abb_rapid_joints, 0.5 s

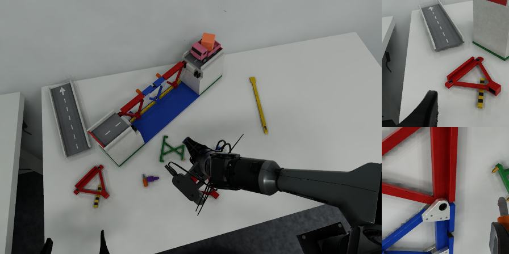R joints 52 105 -63 -33 35 -46, 305 -24 78, 43 10 -90, 75 52 41, 10. L joints -2 0 2 -2 22 10, 174 285 144, 93 -5 -36, -11 -98 -16, 100. Camera 98 54 740, 41 -11 -90, -26 -97 0
T_ROB_R: MoveAbsJ [51.9,104.9,-62.8,-33.1,34.6,-46.4], vmax, fine, tool0;
T_ROB_R: g_MoveTo 9.5;
T_ROB_L: MoveAbsJ [-2.5,-0.1,2.1,-2.4,21.6,9.9], vmax, fine, tool0;
T_ROB_L: g_MoveTo 99.8;

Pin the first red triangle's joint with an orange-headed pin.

T_ROB_R: MoveAbsJ [58.4,107.1,-63.1,-45.5,46.2,-52.3], vmax, fine, tool0;
T_ROB_R: g_MoveTo 0.0;
